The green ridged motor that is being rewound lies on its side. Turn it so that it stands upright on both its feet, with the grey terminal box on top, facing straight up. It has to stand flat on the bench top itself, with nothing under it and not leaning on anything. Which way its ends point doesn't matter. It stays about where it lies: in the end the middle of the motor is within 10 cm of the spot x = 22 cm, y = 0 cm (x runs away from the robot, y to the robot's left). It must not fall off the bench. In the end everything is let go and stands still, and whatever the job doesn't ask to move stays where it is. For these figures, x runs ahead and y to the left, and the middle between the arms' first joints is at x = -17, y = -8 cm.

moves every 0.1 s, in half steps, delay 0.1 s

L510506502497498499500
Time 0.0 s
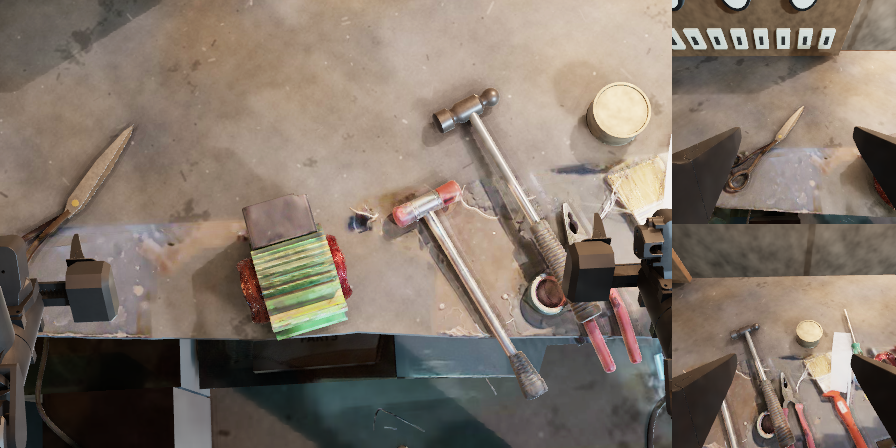C579 R570774303495563577600503504086 L417773297497564577600499504087

L521510505495498498500
L528512506493498499500
L528512506494498501500
L521510505496498500500
L521508505495498498500
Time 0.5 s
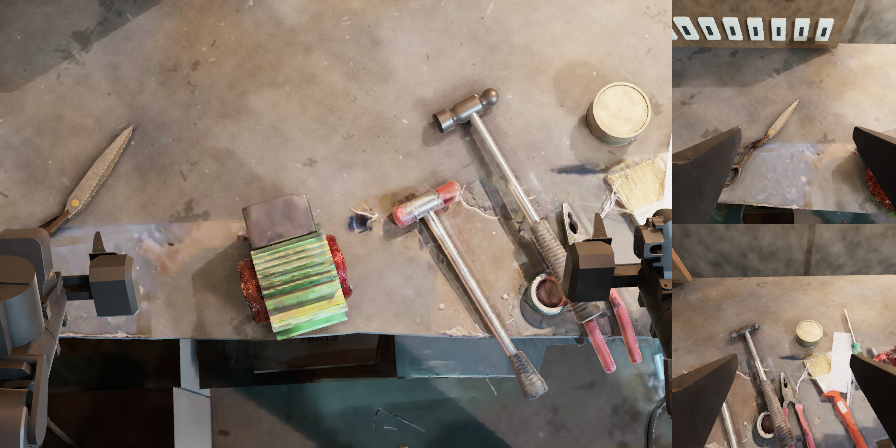C579 R570774303495563577600503504085 L422776298497567574600499505087

L522508504495496498500
L528512506493496499500
L526512507493498499500
L528512506493498499500
L525512505494498501500
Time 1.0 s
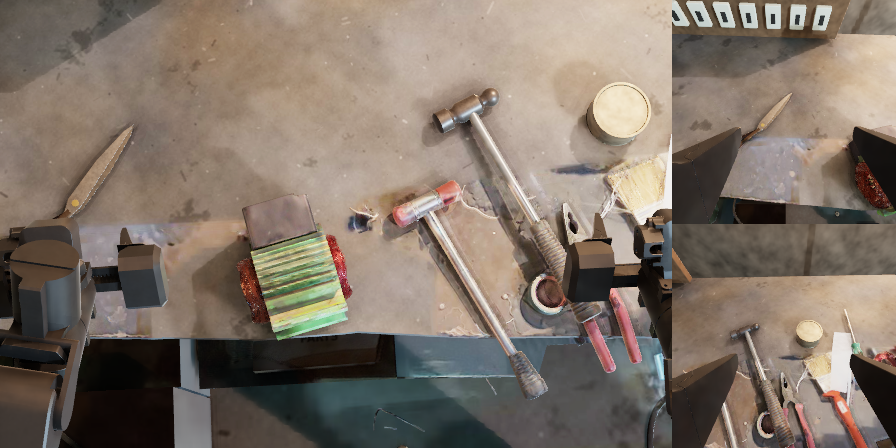C579 R570774303495563577600503504085 L428779300496571570600498508087

L525512505494496501500
L520508503
L520508503495498498500
L523510506495498498500
L526512507493498499500
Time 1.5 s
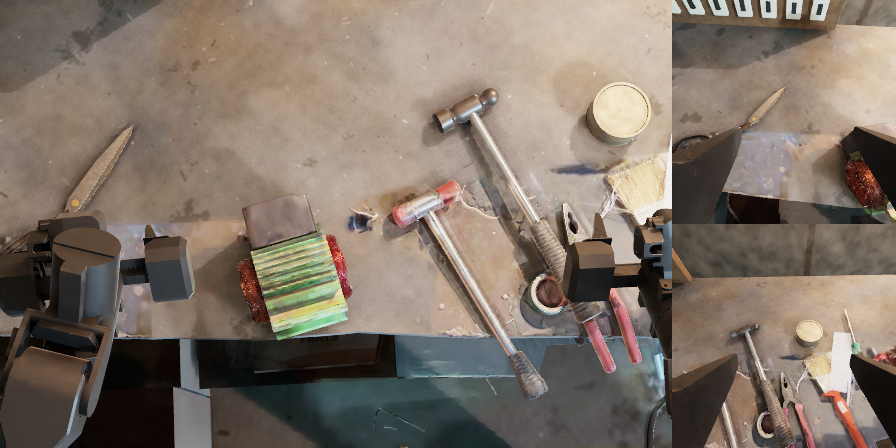C579 R570774303495563577600503504085 L434782301494575566599498510087

L528512506493498499500
L527512504493498499500
L525512505495496498500
L526510507495496498500
L519506506
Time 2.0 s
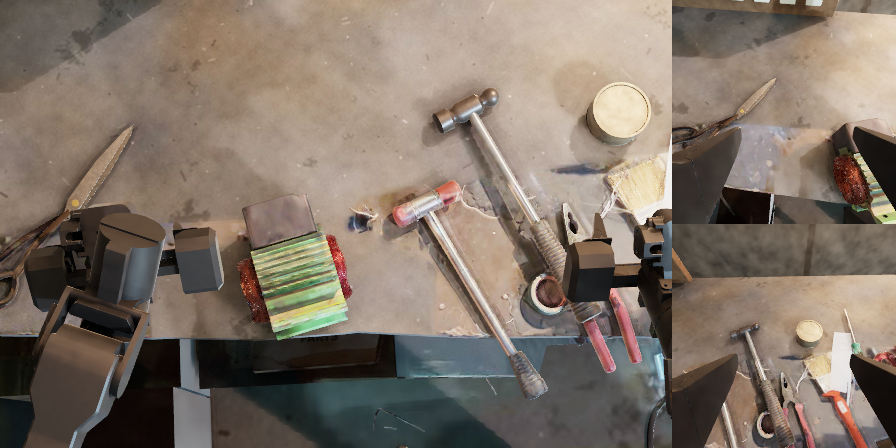C579 R570774303495563577600503504085 L441785302494579561599498513087

L521508505496498500500
L525510505494498501500
L528512506493498499500
L525514505493498499500
L525512505493498499500
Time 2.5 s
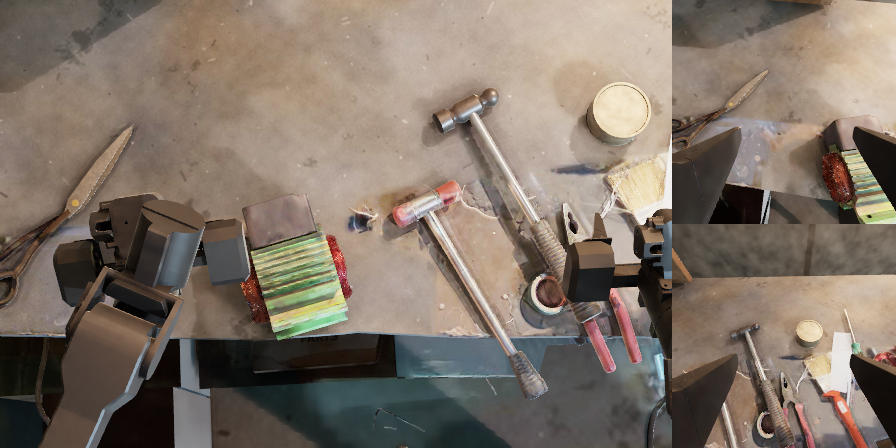C579 R570774303495563577600503504085 L447788303493582557599498515087

L526510507493498499500
L528510506495498498500
L520508503496498500500
L520510503496498500500
L523512506495498498500
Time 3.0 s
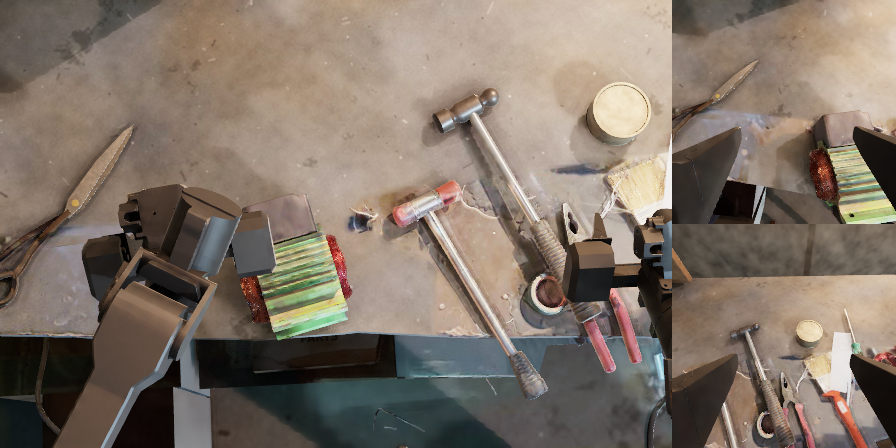C579 R570774303495563577600503504085 L453791304492585552599499517087

L526514507493496499500
L527512504493496499500
L527512504493498499500
L526512507493498499500
L526512507493498499500
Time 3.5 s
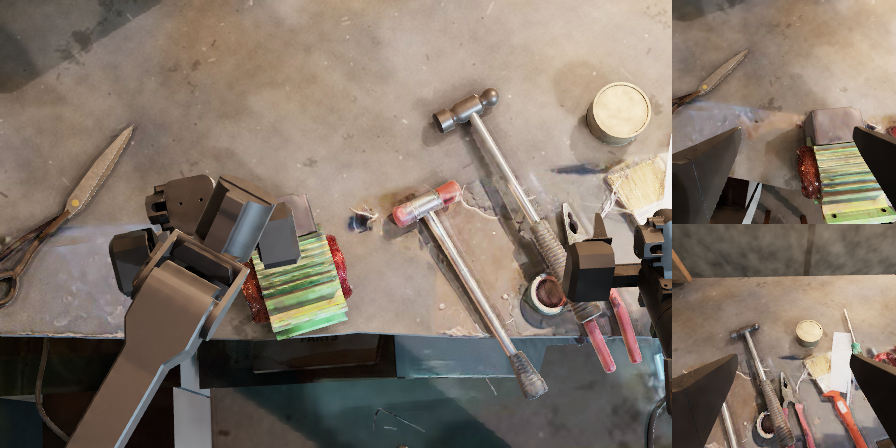C579 R570774303495563577600503504085 L459794305491588547598499520087

L520510503
L520510503497498499500
L522512504495498498500
L525514505493496499500
L527514504493498499500
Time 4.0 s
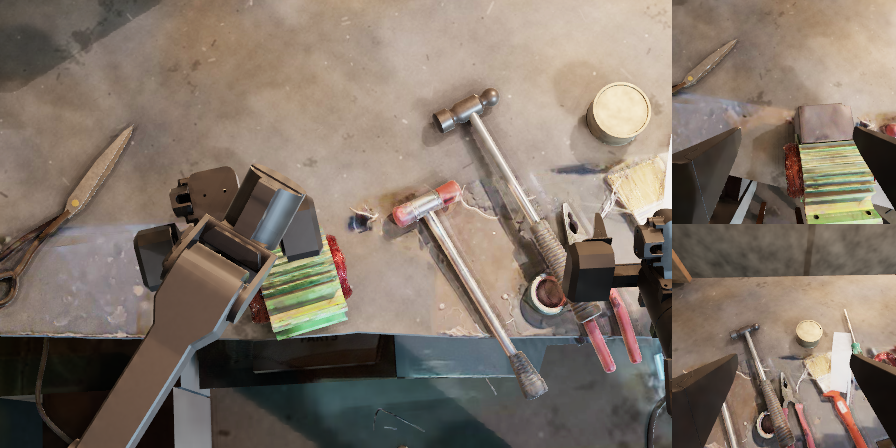C579 R570774303495563577600503504085 L464797306491590543598499522087

L528516506493498499500
L526514507493498499500
L522514504495498498500
L520510503496498500500
L517510502
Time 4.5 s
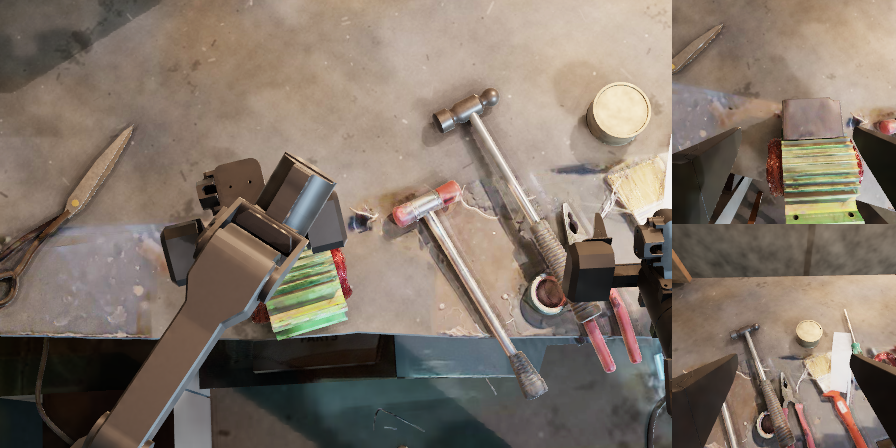C579 R570774303495563577600503504085 L471801307491592537597500524087

L515512503497498499500
L513514502495498498500
L513514502
L512510501496500500500
L510510502
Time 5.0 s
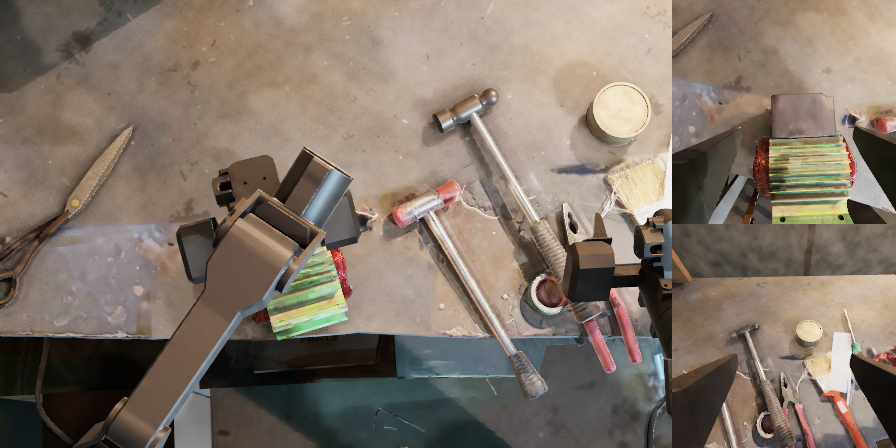C579 R570774303495563577600503504085 L474804308491594534597501525087

L508508503497498499500
L508508503
L508508503
L509506500497500499500
L507506501
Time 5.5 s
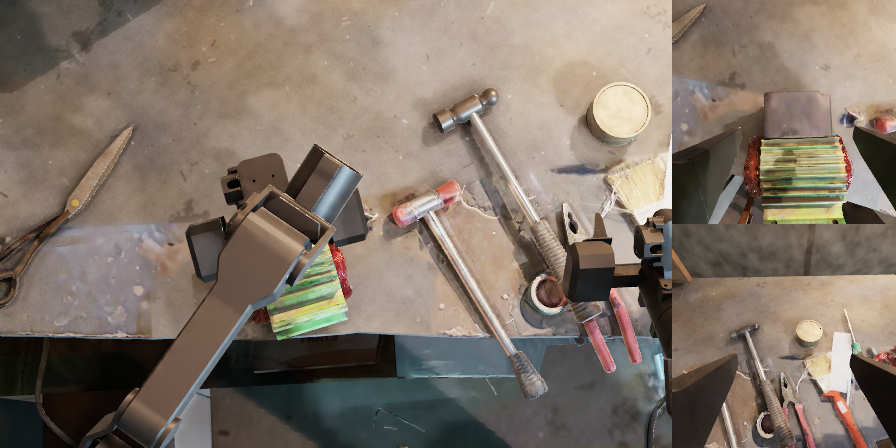C579 R570774303495563577600503504085 L476806308490594532596501526087

L507506501
L508506503498500501500
L508506503
L507506501497498499500
L507506501
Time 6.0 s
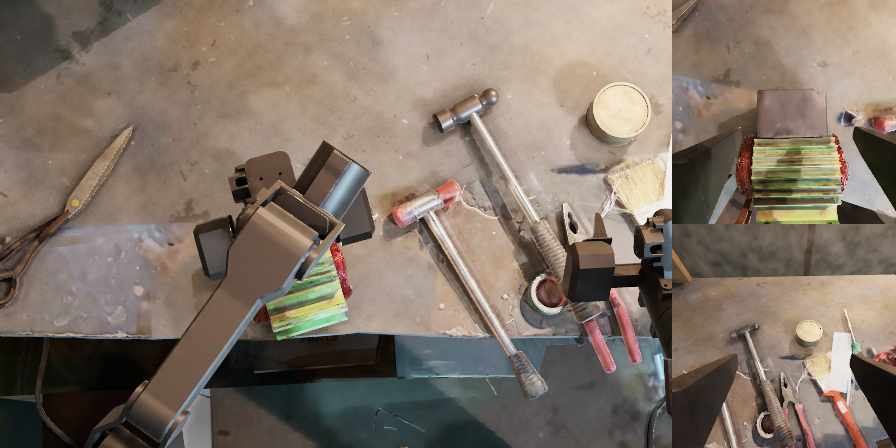C579 R570774303495563577600503504085 L478808309490595530596501527087

L507506501
L507506501497500499500
L505504502
hold
hold
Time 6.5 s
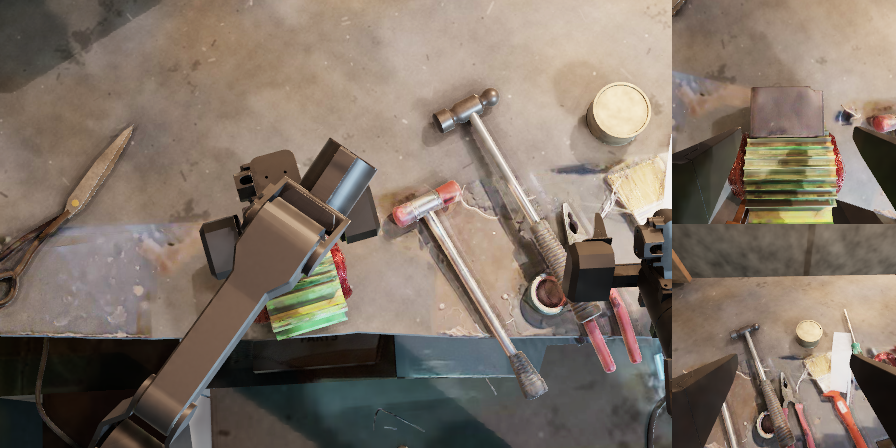C579 R570774303495563577600503504085 L479809309491596528596501528087

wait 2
L495504503
L488506507498498501500
L488516507
L491524505
L495530503500498500500
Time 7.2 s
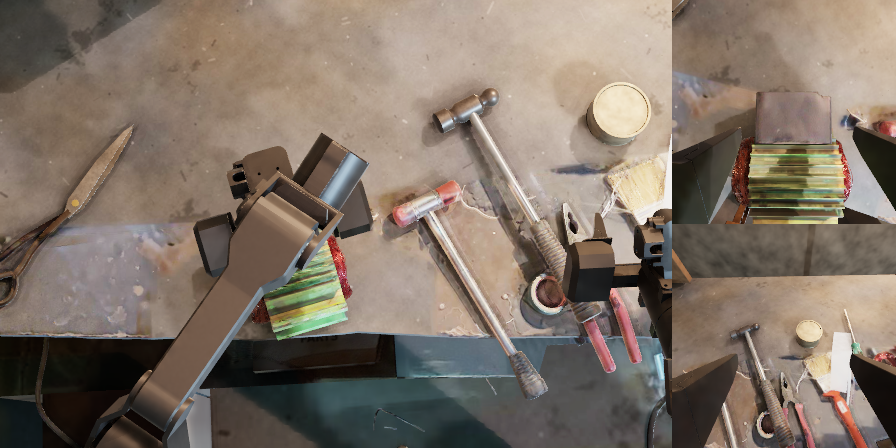C579 R570774303495563577600503504085 L477812310490596527596502529087

L499518503
L500514504
L498516505
L497524506
L497528508
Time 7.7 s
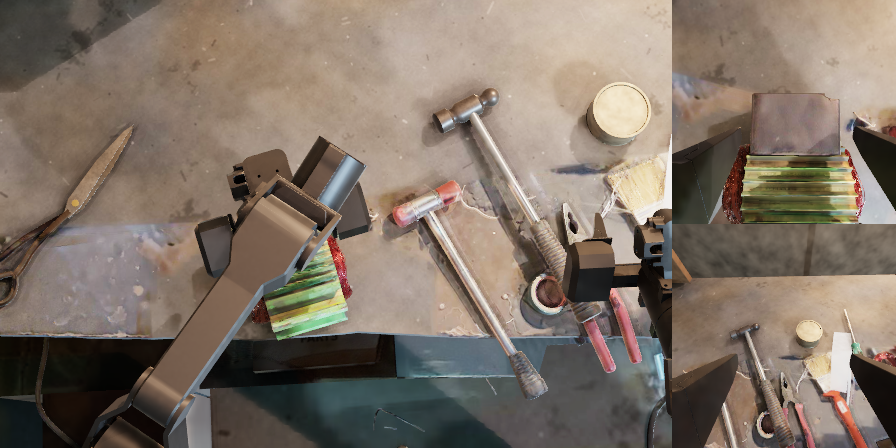C579 R570774303495563577600503504085 L476817311490596527595502530087

L498528505
L499526507
L497528508
L497528508
L498524505
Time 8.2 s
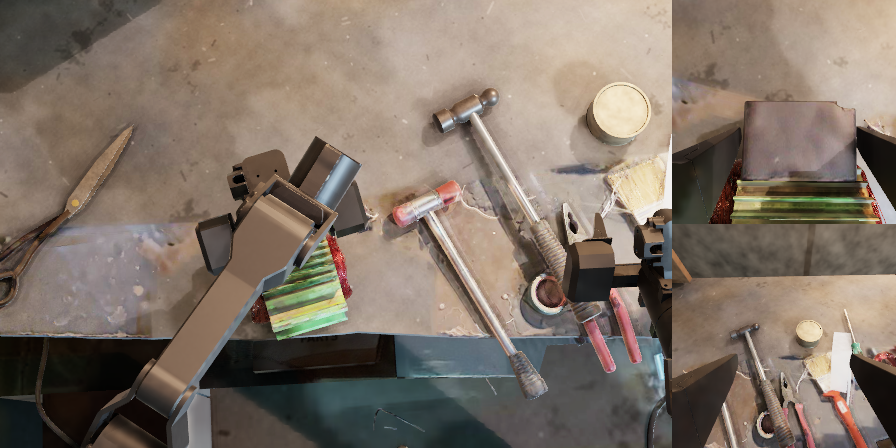C579 R570774303495563577600503504085 L476824312490596527595501530087

L498520505
L499514503
L499510503
L500504500501500502460
L500502500501500502460
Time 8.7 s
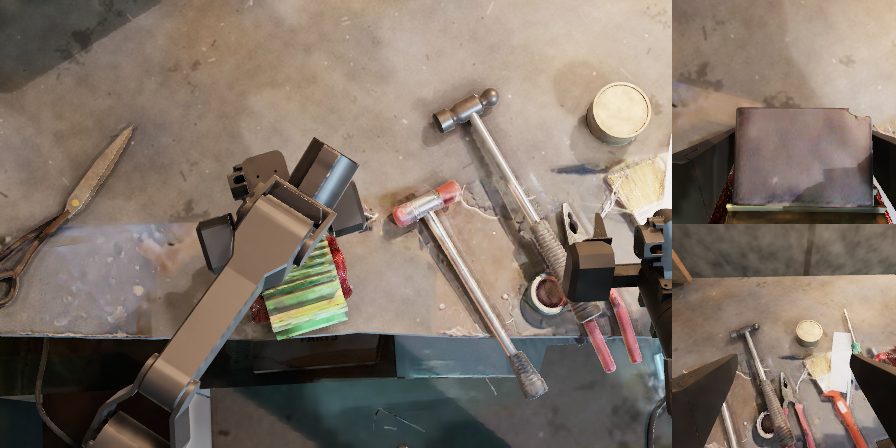C579 R570774303495563577600503504085 L475828313490596527595502530082

L500500500500500500460
L500502500500502500460
L500502500500500500460
L501488502502502499490
L503476501503508501490
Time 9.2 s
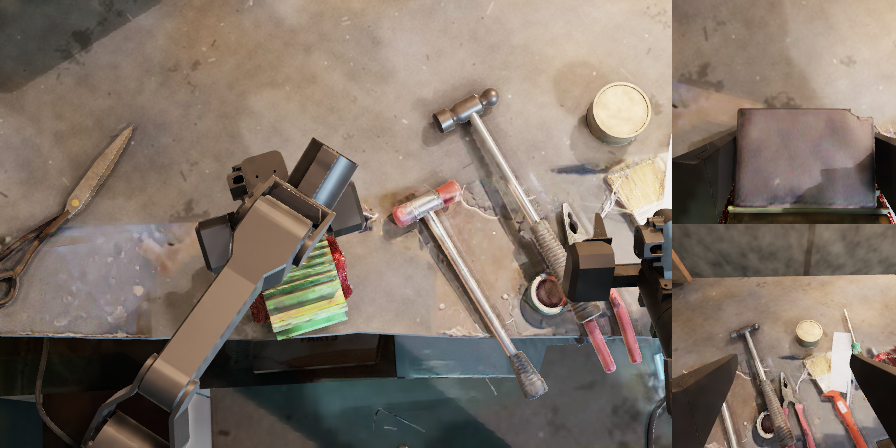C579 R570774303495563577600503504085 L475828313490596527595502530077

L500476500503506501490
L500472500502506499490
L496466502502506499490
L497462504504508500490
L498458505507508501490
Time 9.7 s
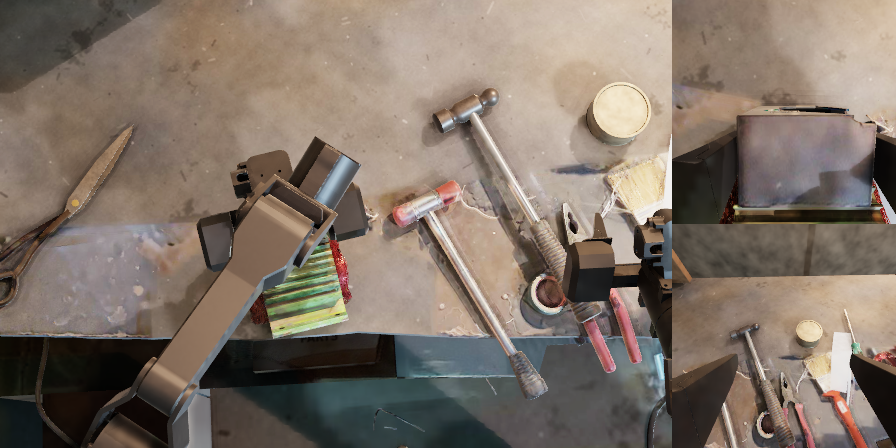C579 R570774303495563577600503504085 L476824312491596527597502524076

L498458505506508499490
L497454504506508499490
L499454503506508499490
L499454503506508499490
L501454502506508499490
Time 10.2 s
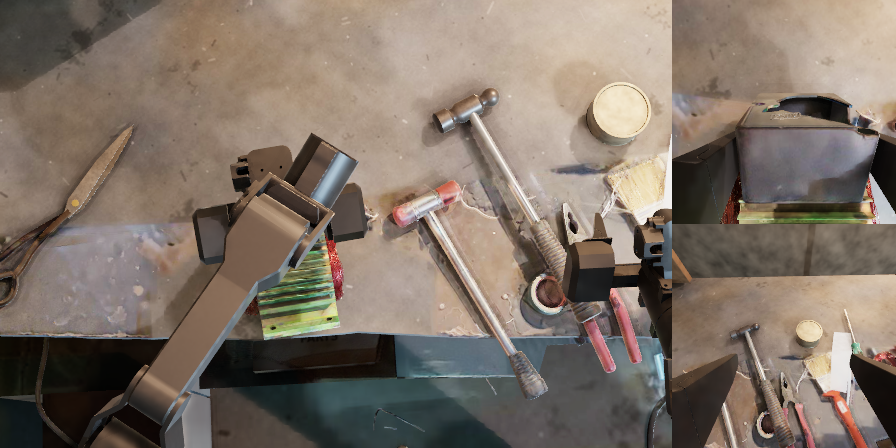C579 R570774303495563577600503504085 L476817312493595529599503517075

L503454501508508498490
L502452499508508498490
L502452499506508499490
L502452499506508499490
L503452496508508498490
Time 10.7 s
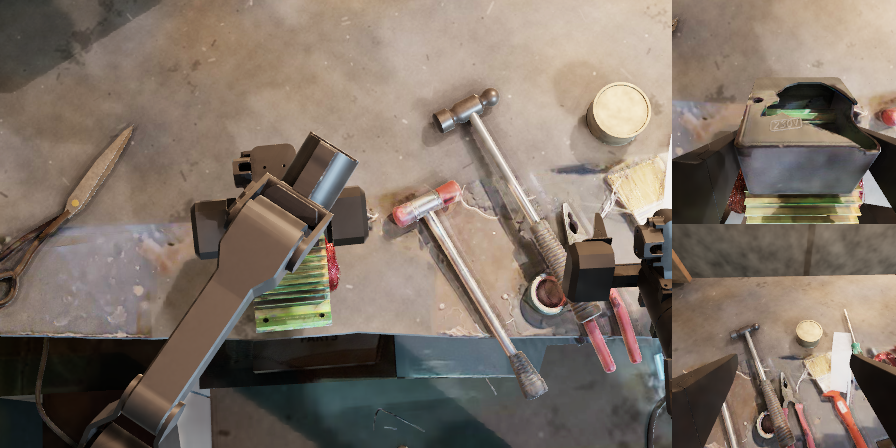C579 R570774303495563577600503504085 L477810311494595531599503510075

L503460496507506496490
L503464494507504496490
L505464493507506496490
L503470496505504497490
L502474499
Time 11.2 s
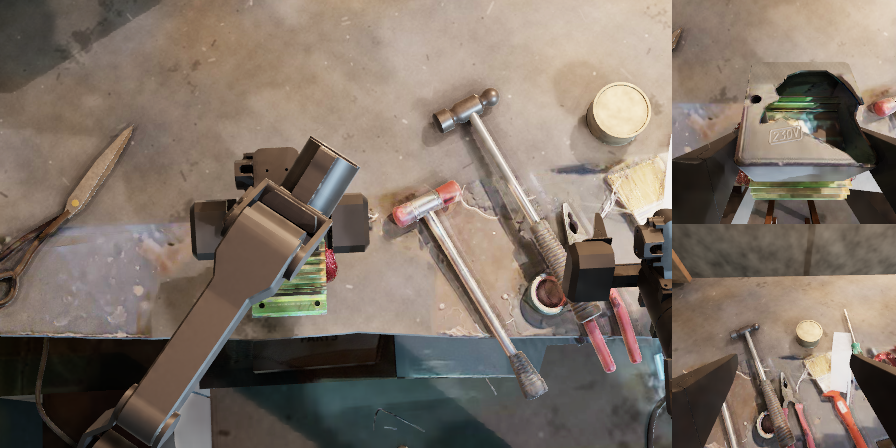C579 R570774303495563577600503504085 L477806309495595532600503505075

L501476502505500497490
L499478503505500497490
L500478504507500496490
L500480504507500496490
L501484502
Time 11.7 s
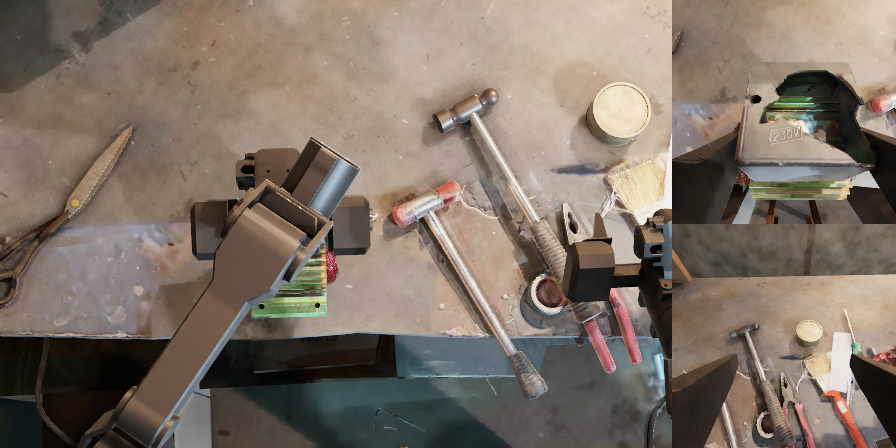C579 R570774303495563577600503504085 L478805309496594532600503504075

L500492500
L500496500
L498496501
hold
hold
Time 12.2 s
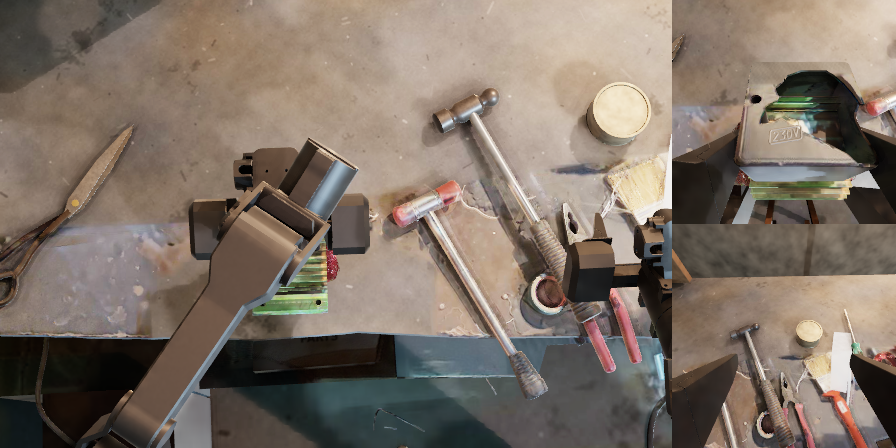C579 R570774303495563577600503504085 L478803310497594534600502504075

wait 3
L503502496512506501490
L505504493524512499490
L507504492529516499490
L508502494530516498490
L504502495530514498490
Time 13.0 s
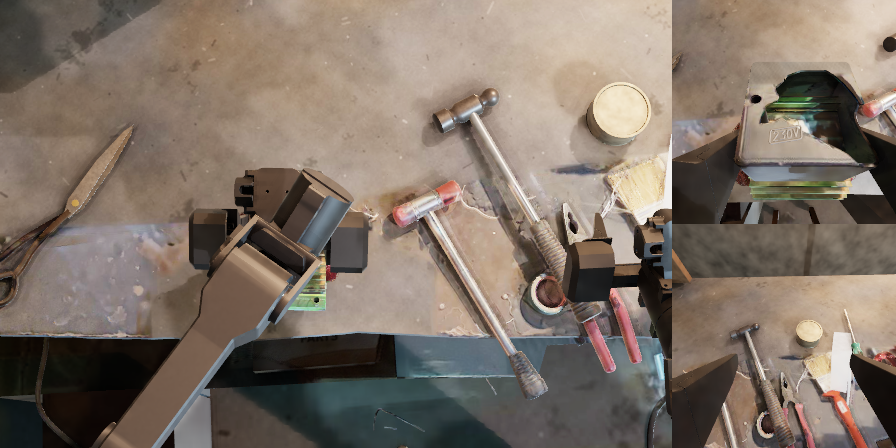C579 R570774303495563577600503504085 L478804308502588547600500496075

L504504495532514497490
L504504498532514497490
L504504498532514497490
L504504500530514498490
L504504503529514496490
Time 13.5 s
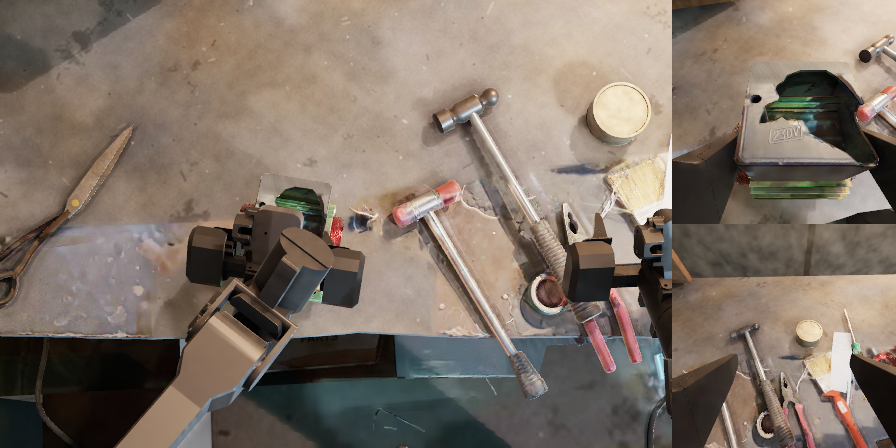C579 R570774303495563577600503504085 L479806306511574567599501483075

L502500504521510498490
L500500504511504499490
L502498504
L500502504
L503502505
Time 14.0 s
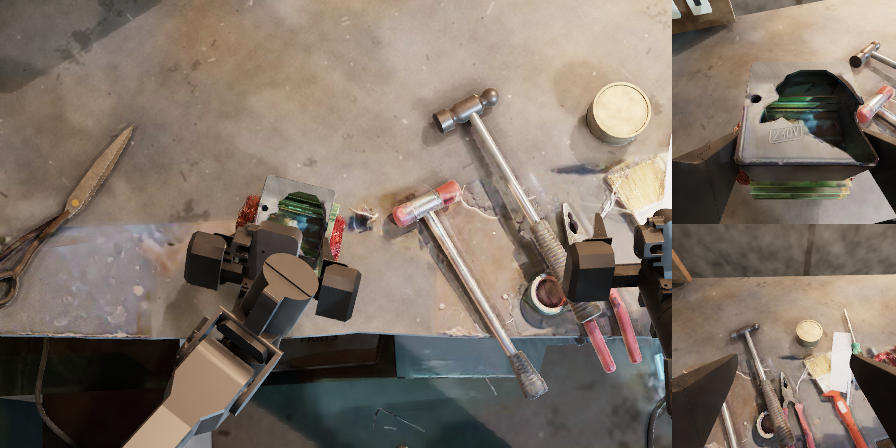C579 R570774303495563577600503504085 L479809306516566573597502477075

L502502504
L502502504
L500504504
L502506504
L502510504
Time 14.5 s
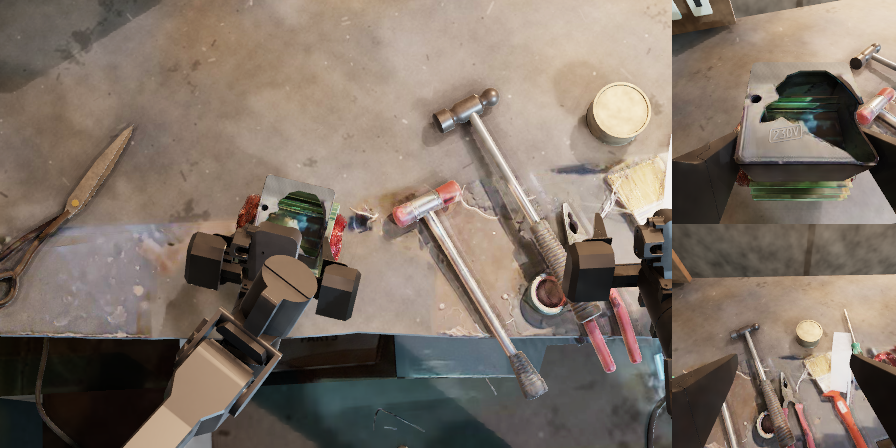C579 R570774303495563577600503504085 L479809306517565574597502477076

L501510502
L501508502
L501510502
L501508502
L500508500
L500508500
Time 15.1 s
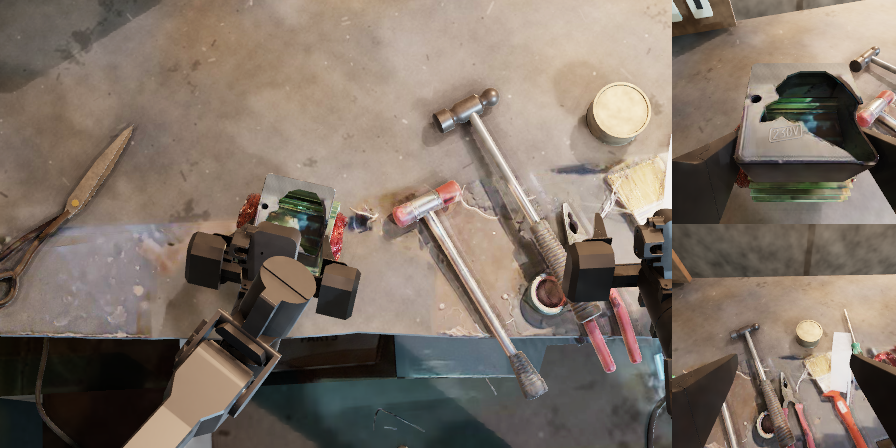C579 R570774303495563577600503504085 L479809307517564575597501477076

L502506499
L500506500
L500504500
L500504500
hold
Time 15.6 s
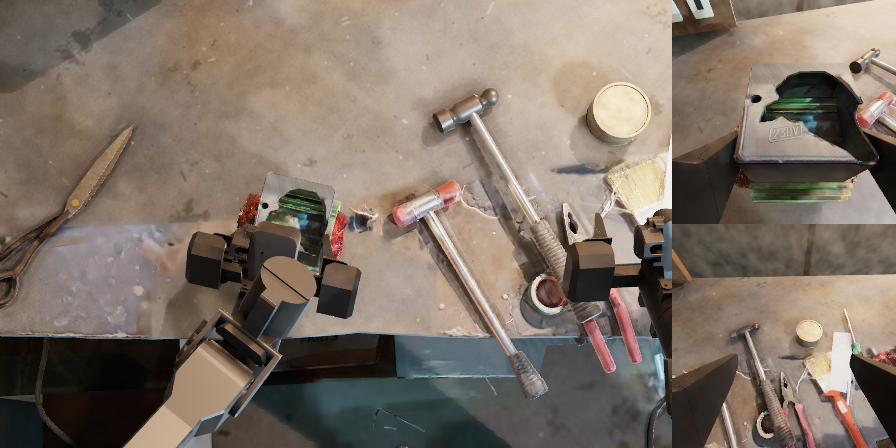C579 R570774303495563577600503504085 L479809307517563576597501478076

hold
L500502500498500501514
L500502500498500501511
L500502500500500500511
L499504498
L498510496
